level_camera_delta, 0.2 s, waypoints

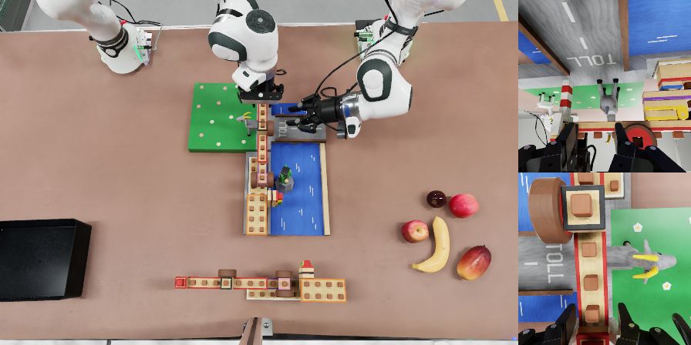R -6 915 571, -1 100 -1, -100 -1 2, 49. L 90 905 514, -85 51 15, -18 -1 -98, 47. Camera 1047, -2 94 33, 100 2 0

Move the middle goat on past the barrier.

R503499503501499500501 L500500499500501500499
